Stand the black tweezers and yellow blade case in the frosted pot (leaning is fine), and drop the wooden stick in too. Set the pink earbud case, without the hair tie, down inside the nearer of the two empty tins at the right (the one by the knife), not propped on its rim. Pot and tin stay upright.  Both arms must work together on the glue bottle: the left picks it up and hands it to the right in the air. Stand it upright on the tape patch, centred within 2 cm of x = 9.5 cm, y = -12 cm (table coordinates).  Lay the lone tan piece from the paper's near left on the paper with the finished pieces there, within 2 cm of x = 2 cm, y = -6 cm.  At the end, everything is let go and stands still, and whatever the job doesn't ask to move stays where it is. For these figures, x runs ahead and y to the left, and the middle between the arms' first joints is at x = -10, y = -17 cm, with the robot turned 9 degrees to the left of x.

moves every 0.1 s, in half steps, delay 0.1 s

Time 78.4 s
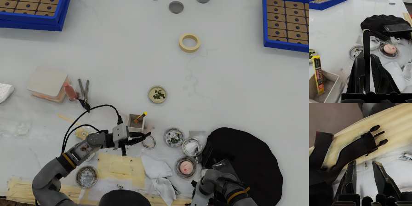C566 R548754266489596473412503547024e572689245 L498722319594526521521500402010e424703274

R499498503503492501500 L500484507504496495500
R500496504 L499486503
R500496504 L499486503
R500496504 L499486503
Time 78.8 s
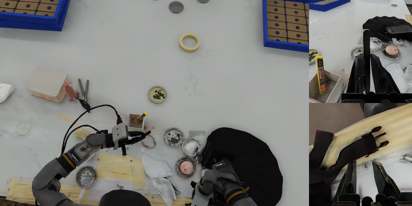C566 R548755266489596473411502545024e572690246 L498722320594525523523500403010e424703274

R500496504 L499486503
R500496504 L501486502
R499496506 L501486502
R500496504 L501488502
R500496504 L501488502
R500496504 L501488502
R500496504 L499488503
R500496504 L499488503
R500496504 L500488500
R500496504 L500490500
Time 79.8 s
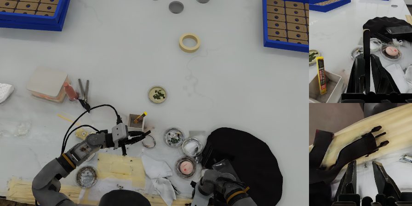C566 R548755266489596473410502544024e572690246 L498721320594525523524501403010e424703274

R500496504 L500490500
R501496502 L499492503
L499492503
L499492503
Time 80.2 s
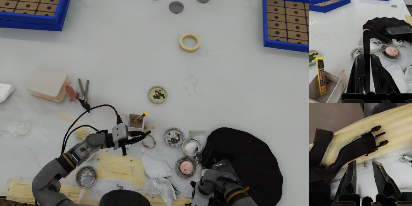C566 R548754267489596474410502543024e572690246 L498721320594524523524501403010e424703274

L499492503
L499492503
L498492501
L498494501
L500496500
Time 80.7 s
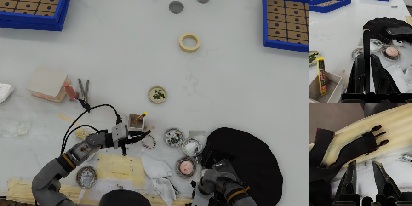C566 R548754267490596474410502543024e572689246 L498721320594524523524501403010e424703274

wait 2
R499504503
R499506503
R499508506
R500506504
R500508504
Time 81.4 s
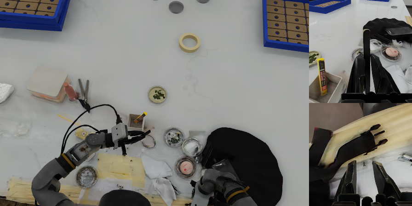C566 R548755267489596474410501544024e572690246 L498720320594524523524501403010e424703274

R502508503
R500510504
R501508502
R501508502
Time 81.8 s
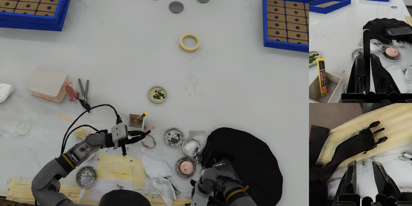C566 R548756268489596474410501544024e572691247 L498720320594524523524501403010e424703274

R501508502
R500510500
R500508500
R500508500
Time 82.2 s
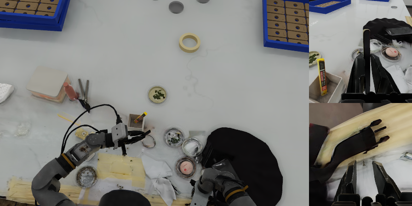C566 R548757268489596474410502543024e571692247 L498720320594524523524501403010e424703274

R502510499
R499510498
R501510497
R499510498
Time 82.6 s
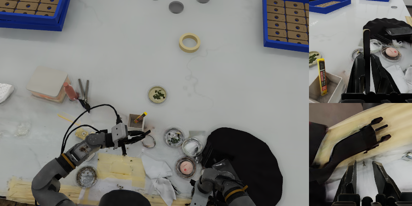C566 R548758268489596474410502543024e571693247 L498720320594524523524501403010e424703274

R500500500
hold
R499498498
hold
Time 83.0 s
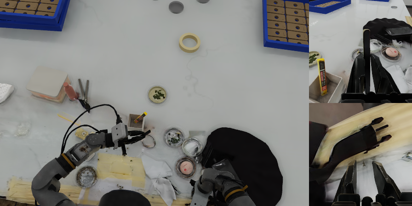C566 R548758268489596474410501543024e571693247 L498720320594524523524501403010e424703274

hold
hold
hold
R498502501
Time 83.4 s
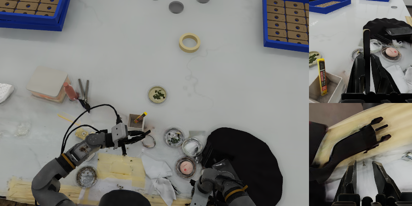C566 R548758268489596474410501543024e571692247 L498720320594524523524501403010e424703274

hold
R500502500501500502495
R498502501501500502495
R500500500500500500495
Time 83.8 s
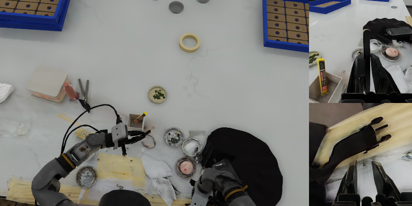C566 R548758268489596474410501543021e571692247 L498720320594524523524501403010e424703274

R501500502502498499495
R501500502500500500495
R501500502500500500495
R503502501500500500495
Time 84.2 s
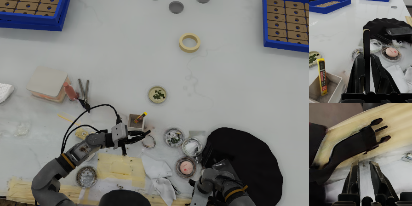C566 R548758268489596474410501543015e571692247 L498720320594524523524501403010e424703274

R500500500500500500495
R499500503502500499495
R498500501502500499495
R500500500500500500495
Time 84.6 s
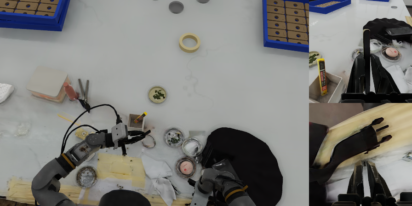C566 R548758268489596474410502543005e571692247 L498720320594524523524501403010e424703274

R501502502
hold
hold
hold
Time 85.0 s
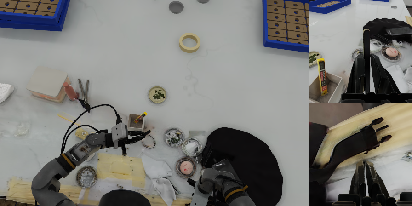C566 R548758268489596474410502543003e571692247 L498720320594524523524501403010e424703274

R500470500500500500509 L491476531502486492500
R500440500 L482452563504472483500
R496446500 L480452566506464480500
R492474502 L485466552508464479500
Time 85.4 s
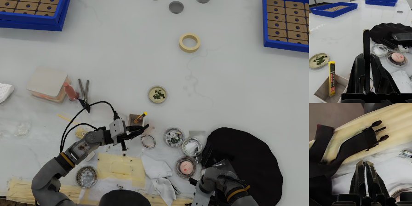C566 R549752268490596474410502544003e572689247 L496716326593518533533502406010e424703274

R494494501 L491482531506470482500
R497498502 L495486526507470481500
L496488528510466482500
L498492520509474488500
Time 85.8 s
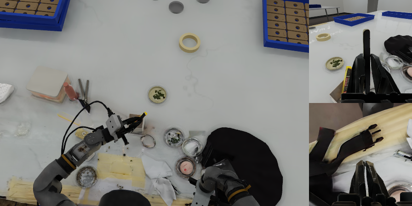C566 R548751268489596474410501544003e572688246 L493712332586507551551501414010e425706273

L495494519510476489500
L496498521511476491500
Re500488504 L496500521512474488500
Re500488504 L493504523511476491500
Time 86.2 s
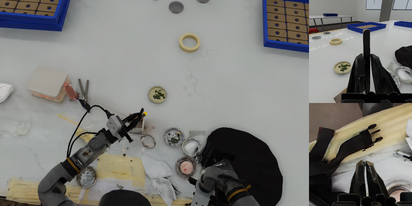C566 R548750268489596474410501543003e572687246 L493711336577497564564500423010e427710272

R502500496 L494506520509480495500
R502504492 L495508519507484496500
R502502496 L496510517506486499500
R503502498 L497510514505488497500
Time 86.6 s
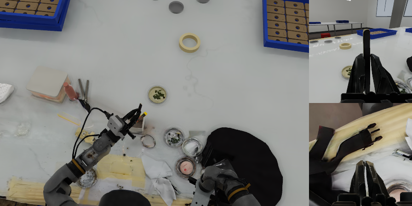C566 R548750269489596474410501543003e572686247 L492711340568490573573501432010e430713272

R503500498 L497510511504488500500
R503500498 L501510506502492499500
R503500498 L501510506503494501500e513516494
L503510505e514516496
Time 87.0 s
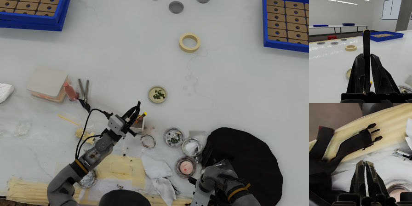C566 R548750269489596474410501543003e572686247 L491711342563487577578501437010e432715272

L500510507503496501500
R503500498 L500510507501496502500
L502510503
L502508503501496502500
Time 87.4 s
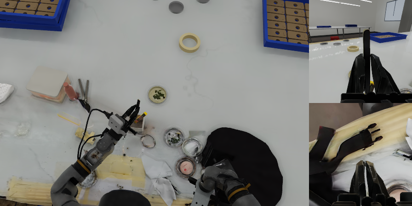C566 R548750268489596474410502543003e572686247 L490711344560486579579501439010e434717271

L503508505503496501500
L503506505
L503506505503496501500
L503504505
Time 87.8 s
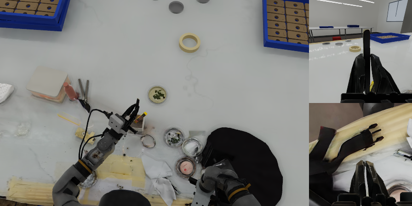C566 R548750268489596474410502543003e572686247 L489712345558485580581501442010e435718272

L506502506504496500500
L506502506
L507502503
L504502500
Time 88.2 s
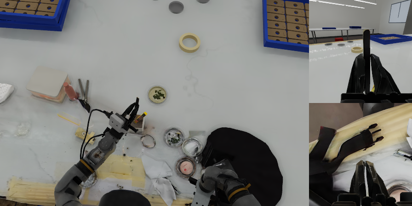C566 R548750268489596474410502543003e572686247 L489712346555483582583501444010e436718272

L507502496
L509502495
L509502495
L509502495
L509502495
L509502495
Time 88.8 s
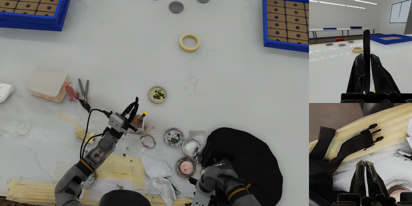C566 R548750268489596474410502543003e572686247 L489712347555483582583501444010e436718272

L507504496
L507502496
L507502496
L505504497
L507504496
L507504496
L505504497
L507504496
L507504496
L505504497
L507504496
L505504497
L505504497
L507504496
L505504497
L505504497
L505504497
L505510497
L504516495
L502518496
L501522497
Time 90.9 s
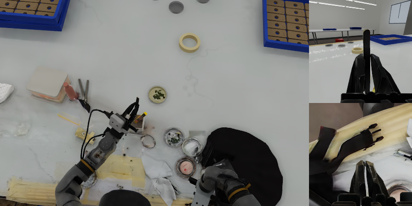C566 R548750268489596474410502543003e572686247 L489713346555482581583501444010e437719272

L501522497
L501522494
L501522494
L501522494
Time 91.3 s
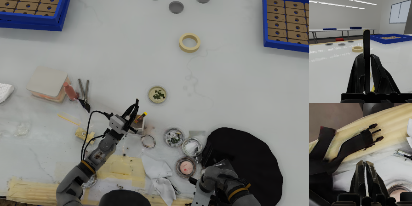C566 R548750268489596474410502543003e572686247 L489715346555482581583501444010e437719271

L502522496
L502522496
L501522494
L501522494
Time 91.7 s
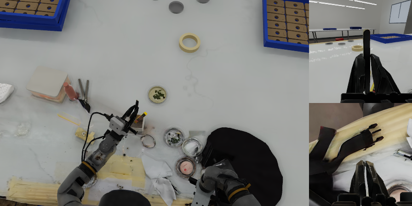C566 R548750268489596474410502543003e572686247 L489718346555482581583501444010e438720271

L501522494
L502524496
L501522494
L501524494
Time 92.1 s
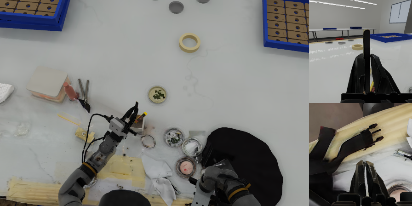C566 R548750268489596474410502543003e572686247 L488720346555482582583501444010e439721270

L501524494
L501522494
L501522494
L503524493
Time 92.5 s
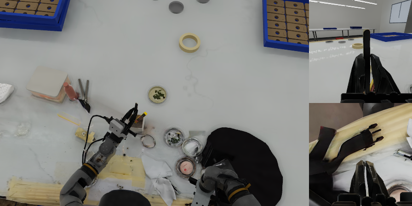C566 R548750268489596474410502543003e572686247 L488723345555482582583502444010e440722270

L503524493
L503524493
L503524493
L503524493
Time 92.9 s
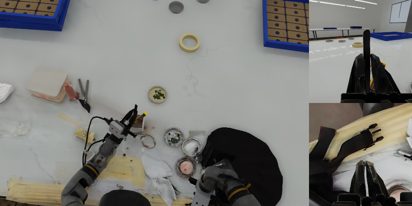C566 R548750268489596474410502543003e572686247 L487725345555482582583502444010e441723269

L503524493
L503524493
L503524493
L503524493
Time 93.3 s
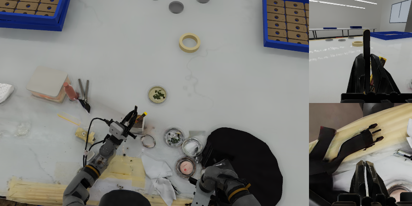C566 R548750268489596474410502543003e572686247 L487728345555482582583502444010e442723269

L503524493
L503522493
L503518493
L503512493
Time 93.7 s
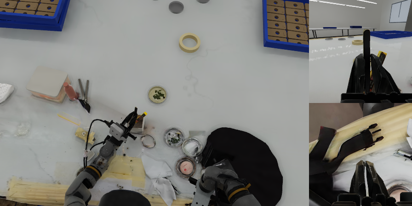C566 R548750268489596474410502543003e572686247 L487730345555482582583502444010e444724269

L504510495
L504508495
L504508495
L504508495
L504508495
L504508495
L504508495
L504508495
L503506498
L505506497
L505506497
L505504497
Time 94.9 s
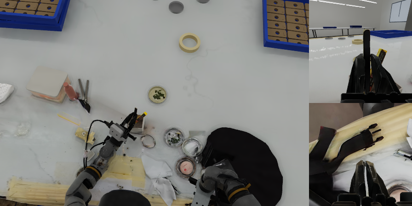C566 R548750268489596474410502543003e572686247 L487731344555483582583502444010e444724269

L503504498
L503504498
L503504498
L505504497
L503504498
L503504498
L503504498
L503504498
L503504498
L503502498
L503502498
L505502497497500499514
L503502498499500498515
L505504497498502501510
L502506496
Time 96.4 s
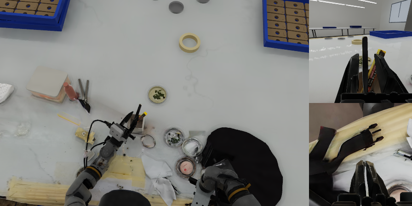C566 R548750268489596474410502543003e572686247 L487731344555482581583501444023e444724269

L501504497
L501504497
L503504498
R496500500 L496498490
